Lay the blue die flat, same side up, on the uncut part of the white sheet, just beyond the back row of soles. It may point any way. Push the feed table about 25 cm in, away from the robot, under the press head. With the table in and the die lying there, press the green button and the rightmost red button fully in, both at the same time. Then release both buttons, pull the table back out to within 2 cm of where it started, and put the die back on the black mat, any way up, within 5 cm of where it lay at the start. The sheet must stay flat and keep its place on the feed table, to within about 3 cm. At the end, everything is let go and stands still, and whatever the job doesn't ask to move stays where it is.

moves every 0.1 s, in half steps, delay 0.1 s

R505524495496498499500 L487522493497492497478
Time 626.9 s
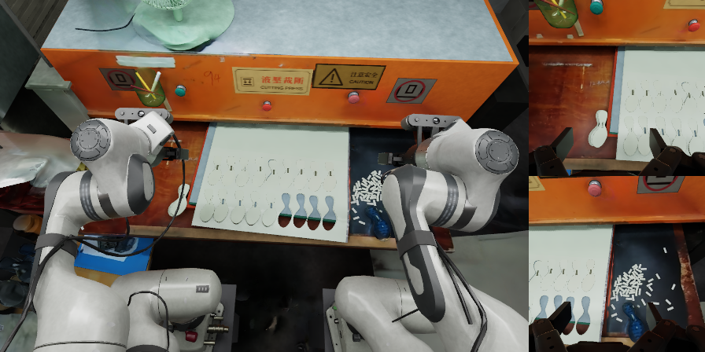C562 R589679359501587549600502493088e565632210 L431680367505588548600498494088e442632217

R508546492492496500500 L475544486493484494478
R518582486484494498500 L454578477485468486480
R522600485478490497500 L443596472478454481490
R524616483470488497500 L439604472470444477500
R524618483466486496500 L440600474469436474500
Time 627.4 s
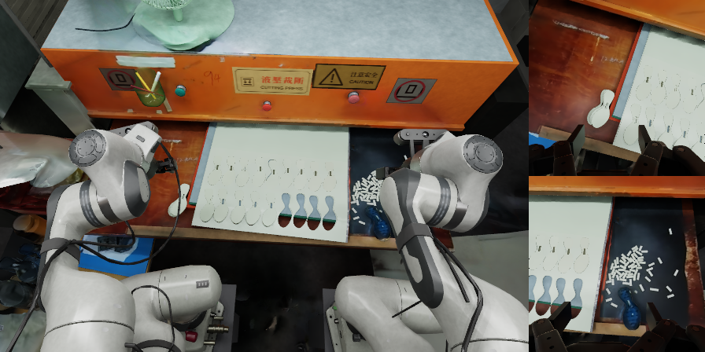C562 R592701354500595533600500501088e567625218 L419701360504594533594485531065e447626224

R527616482462484495500 L444594475469436474500
R525614481462484495500 L446590475469436474500
R524614483464486498500 L448588476469436472500
R524616485468486497500 L446588477467436472500
R526612485474490496500 L444594475469438472500
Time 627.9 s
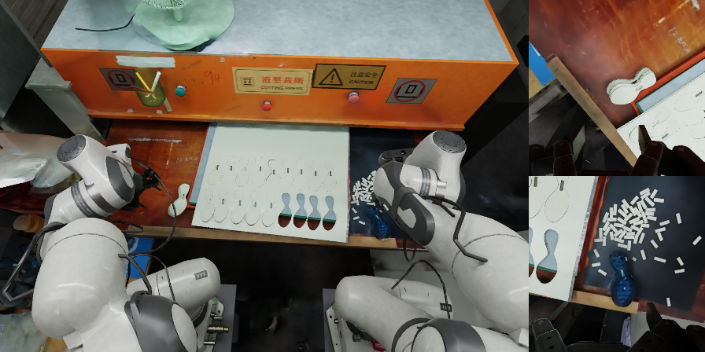C562 R598729348500600501599500514088e572611242 L407724352514598511557483580065e448612248

R524608485480492497500 L440600474469438474500
R519588488492496500500 L438602474472444477500
R516574491 L438600475476454480500
R510548494 L449584482488474489500
R508534494 L457570484497490495500
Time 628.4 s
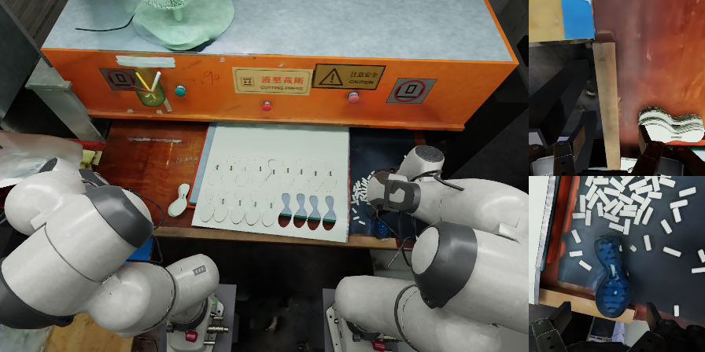C562 R602753344501599490598501518088e576606269 L391751344533594498508499600065e431607281

R504514499 L476544490
R502504498 L479532491
L490514500
L496504501
hold
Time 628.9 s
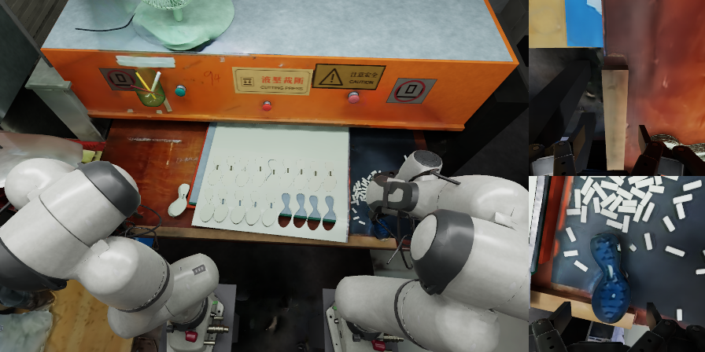C562 R603756344501599490598500518088e577606273 L386760341534594498505500600065e424609293

hold
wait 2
R500526500496498499500 L502518502
R500552500494498499500 L503538507
R500568502 L501554506
R499562506 L500552508
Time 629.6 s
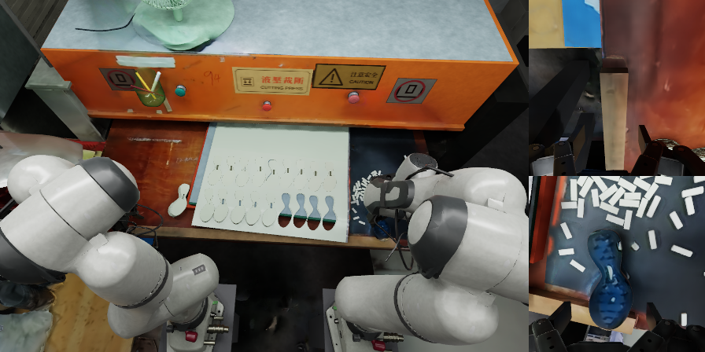C562 R603763343502599487598500519088e577607280 L386765342535594498505500600065e422610296

R499540504 L498538508
R499528504 L499532504
R499512504 L499522504
R497504503 L498516502
R497502503498500500460 L498506502500500500482
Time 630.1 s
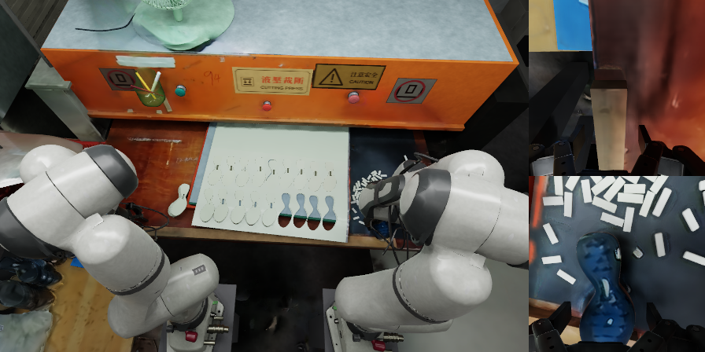C562 R603771343502599487598500519088e578610292 L386773343535594498505500600065e418614305

R497502503498500500460 L498504502500500500482
R498502502498502500460 L500502502500500500480
R500502500500502500460 L500502502500500500490
R500484500500500500460 L500504500498500500494
R500466500500500500460
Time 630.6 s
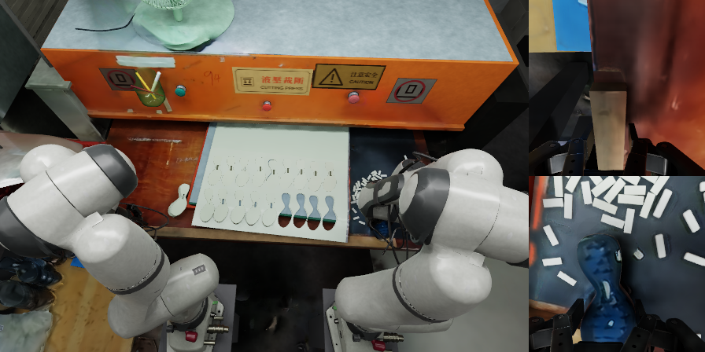C562 R603771343502599487598500519063e578609289 L386774343535594498505500600043e418615305

R494428507500500500460
R489404512500500500460
R462418549500484500490 L500500502500500502495
R438446580502468502490 L500500502500500502495
R421484601501454504490 L500500502502500500494
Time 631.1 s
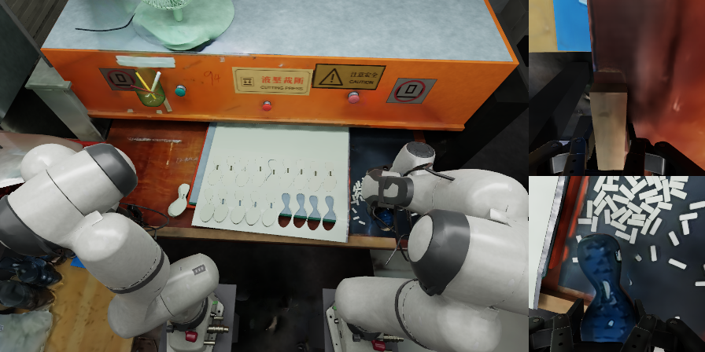C562 R595753353504599489595500531063e575607277 L386774342535594497505501600036e417615306

R428496598503446505490 L501500504
R435500594505442505490 L501500504502500500494
R434500592505442505490 L501502504500500500494
R435500588505442507490 L501502504500500500481
R438498590505442507490 L501502504500500500481
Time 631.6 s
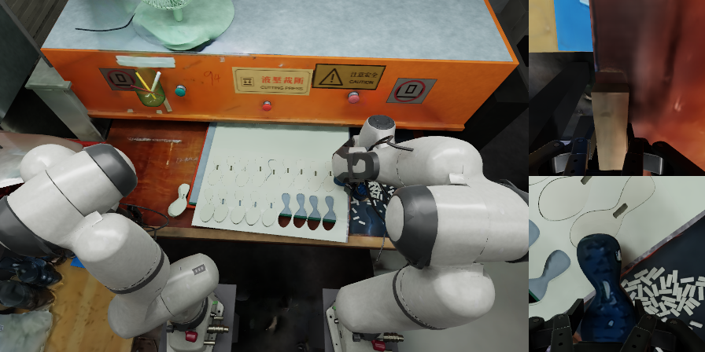C562 R577753378504600495563502577063e571609292 L386774342535594498505500600036e417615306

R433498593505442507490 L501502504500500500463
R431498597505440505490 L501502504500500500463
R424498599503448505490 L501502504500500500463
R425496602501454504490 L501502504
R427496604502474502490 L501502504
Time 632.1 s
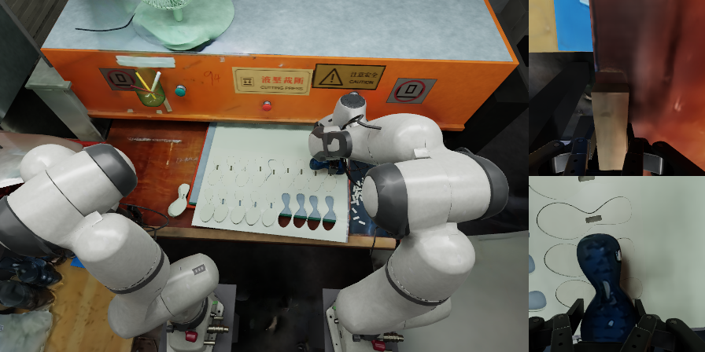C562 R557753403500600500515500599063e565616308 L386774342535594498505500600036e417615306

R428500600500494502490 L501502504
R440510581 L501502504
R449518568 L501502504
R475524539 L501502504
R490526516 L501502504
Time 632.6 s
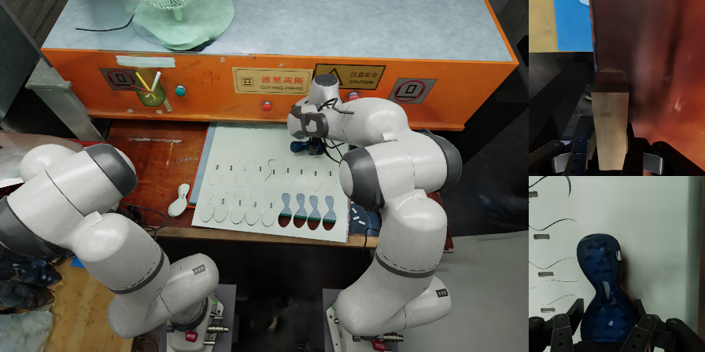C562 R543757422499600500512501599063e560626322 L386774342535594498505500600036e417615306

R502512502 L501502504
L501502504
R500494502 L501502504
R500494500 L501502504
R500494500 L501502504
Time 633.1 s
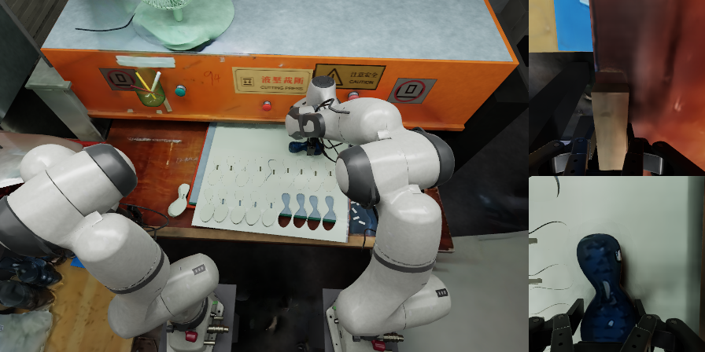C562 R543759423499600500512501599063e560628325 L386774342535594498505500600036e417615306

R500496500 L501502504
L501502504
L501502504
L501502504
R500510502 L501502504
R501518504 L501502504
R500522508 L501502504
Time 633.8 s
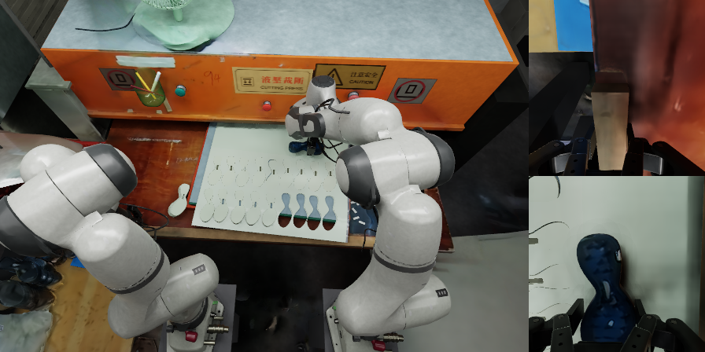C562 R543759422500600499513501599063e560628325 L386774342535594498505500600036e417615306

R500518510 L501502504
R499510506 L499502504
R499508504 L499502504
R499504504 L499502504
R499504504 L499502506
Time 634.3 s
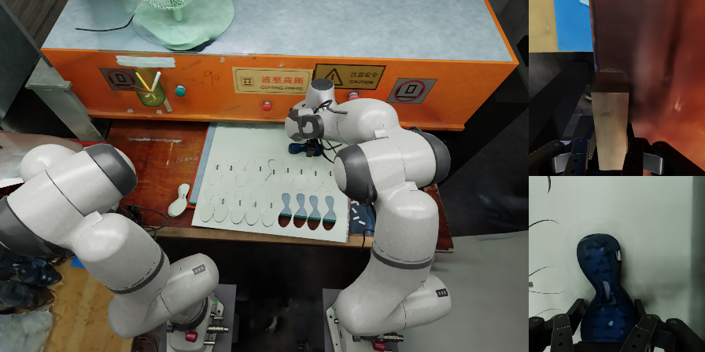C562 R543763423500600499513501599063e560630327 L386774342535594498505500600036e417615306

R499504504502500500514 L499502506
R499504504502500500513 L499500506
R500486500500500500513 L499500506
R501468496500500500507 L499500504
R506430493 L500500508
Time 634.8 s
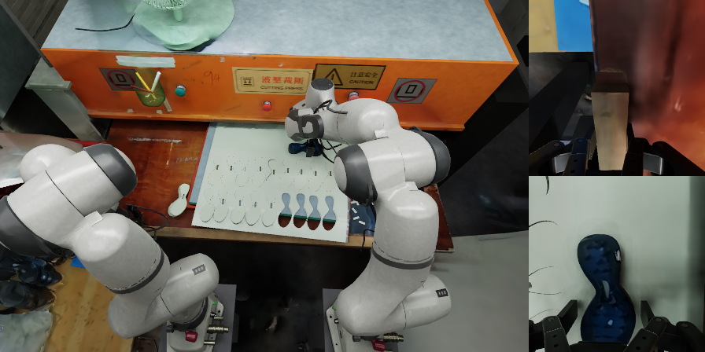C562 R543760424500600500513500599076e560628324 L386774342535594498505500600036e417615306

R511408488 L501500513
R534402485513498499500 L499500520
R555412486525496498500 L500500527
R576430481536494496460 L502500537
R582436482540494497460 L502500546
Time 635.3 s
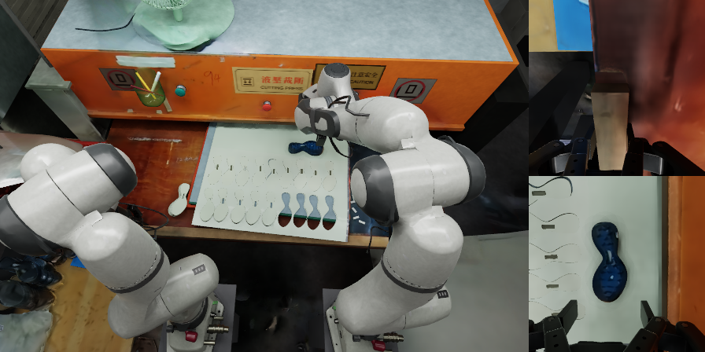C562 R551738422501599513511487599074e564617310 L386774343535594497505501600036e417615306

R584436484542496495460 L502500556
R584436482542496495460 L502500562
R576434489536494496460 L502500570
R574434492531494499460 L503500575
R551438510518498500466 L504500583
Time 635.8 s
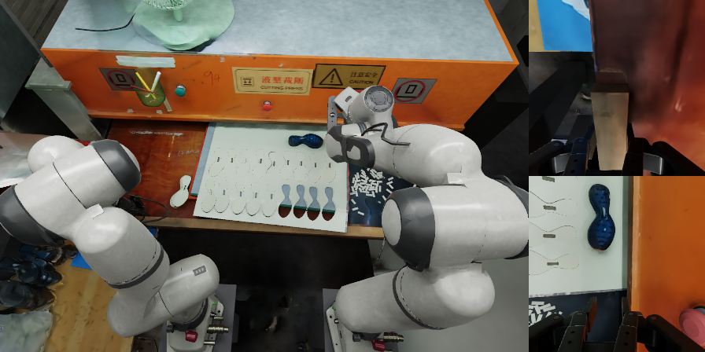C562 R575717420503587550505450587024e570608288 L386774354535594497506501600036e417618311

R527444516508498500476 L504500589
R505462522500500500486 L504500597
R504474517500500500495 L505500604
R503492507 L505500612
L504500616
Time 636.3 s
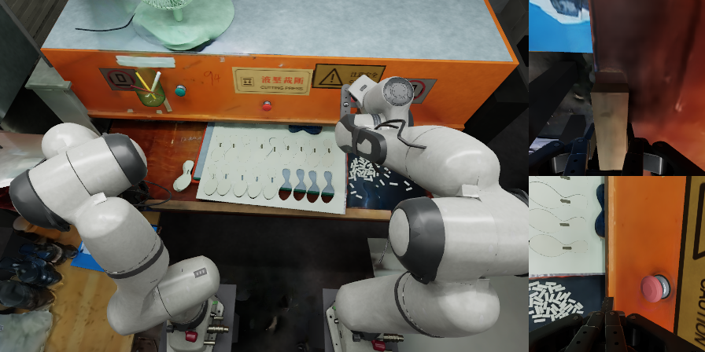C562 R579708424503585553504447585000e572607284 L388774373535594496506502600036e417622320

L505500612
L504500606
L503500593
L504500583
L503500568
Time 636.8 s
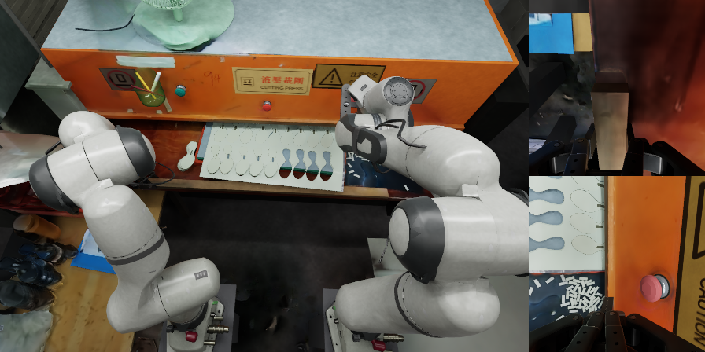C562 R579708424503585553504447585000e572607284 L389774396535594497506501600036e416629328

L503500560
L502500546
L502500537
L501500521
L499500512
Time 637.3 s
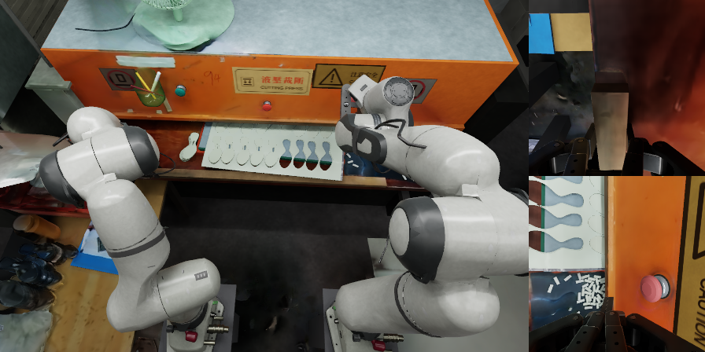C562 R579708424503585553504447585000e572607284 L389774405535594497506501600036e416633332

L501500506
L499500506
L499500506
L499500506
L499500506
L499500506
L500500502502500500518
L500500500502500500518
L500482500502500500518
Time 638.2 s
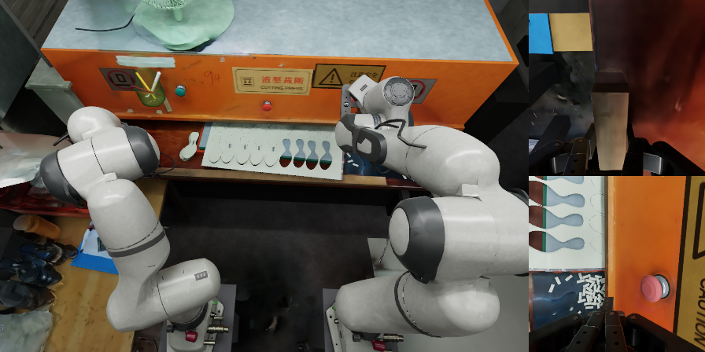C562 R579708424503585553504447585000e572607284 L389774405535594497506501600039e417633332

L501464496500500500512
L503424497505498505500
L503398495511498513500
L527380498522498521460
L547382501529498527460
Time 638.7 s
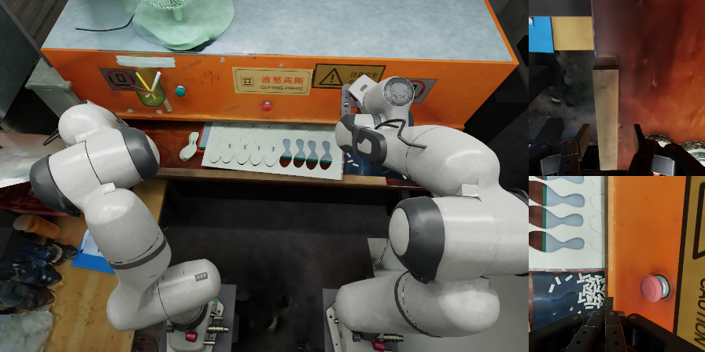C562 R579708424503585553504447585000e572607284 L390756407529595506505493600053e422623322

L570396508536496531460
L577404512538496533460
L581410514538496533467
L582408519538496531476
L574412535533496528485
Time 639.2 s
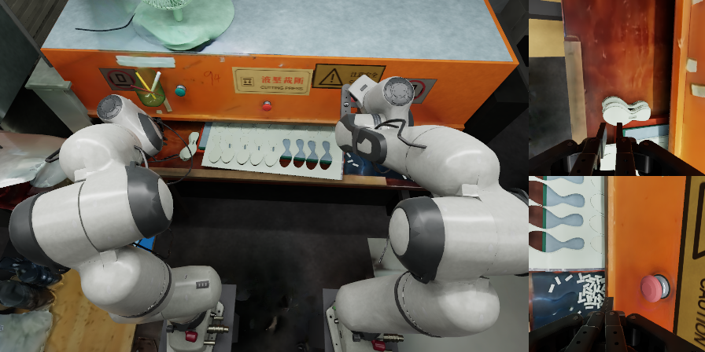C562 R579708424503585553504447585000e572607284 L411724413499590543510458590006e436608294

L566416552527496525494
L543436573513496515500
L524454582503498505500
L511476570
L509488551
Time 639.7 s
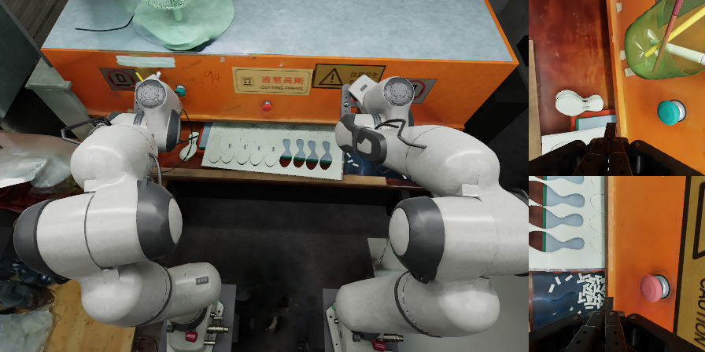C562 R579708424503585553504447585000e572607284 L423708431489584554514448584000e439607290

L502498517
hold
L497502495
L497502495
L499502496
hold
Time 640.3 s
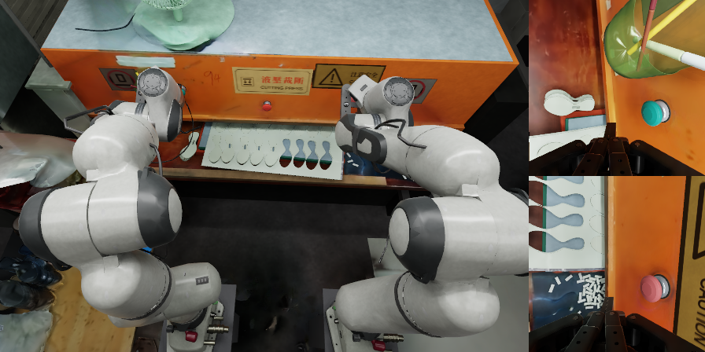C562 R579708424503585553504447585000e571608286 L424707434489584553513448584000e438608295

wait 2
R495500523 L497502524
R491500547 L493502550
R489500559 L490504563
R490500551 L491504555
R492498533 L496498536
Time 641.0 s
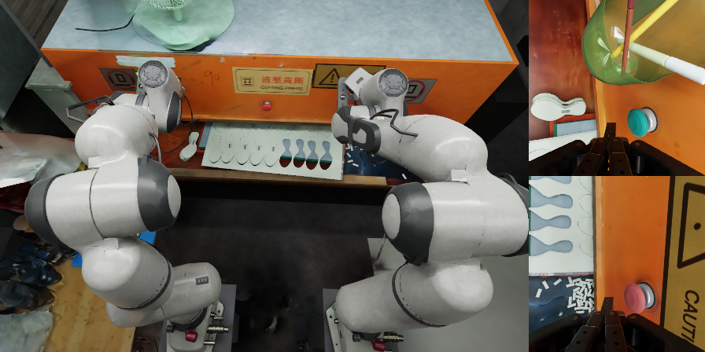C562 R577708433503585553504447584000e571609292 L422708442489584553514448584000e437610301

R495498523 L498498526
R499500514 L498500516
R500498510 L499502512
R500498508 L502500511
R500500510 L501500513
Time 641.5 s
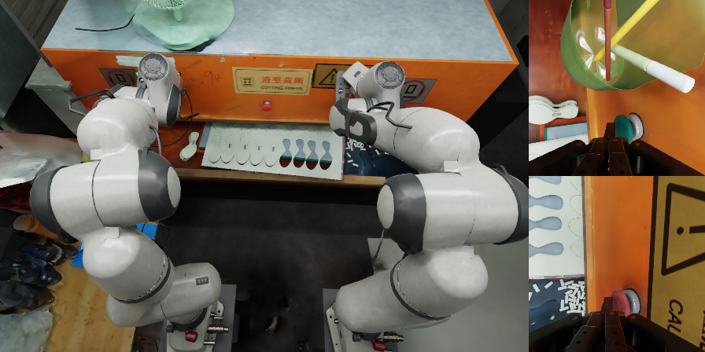C562 R577708437503585553504447585000e570610296 L422708447489584553514448584000e436611305

R499500512 L499502514
R500500510 L501502515
R500498510 L501502515
R501498515 L501500515
R501498515 L501500515
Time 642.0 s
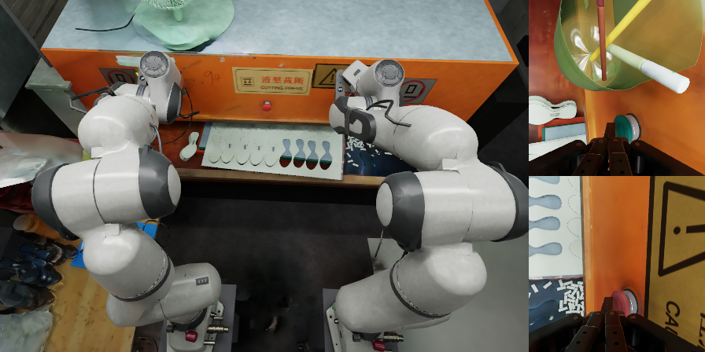C562 R577708439503585553504447585000e570611297 L422708448488584553514449585000e436612306

R501498515 L501500515
R501498515 L501500515
R501498515 L501500515
R501498515 L501500515
R501498515 L501500515
R501498515 L501500515
R501498515 L501500515
R500498492 L498504489
R501498467 L498508465
R501498434 L495516415500500498500
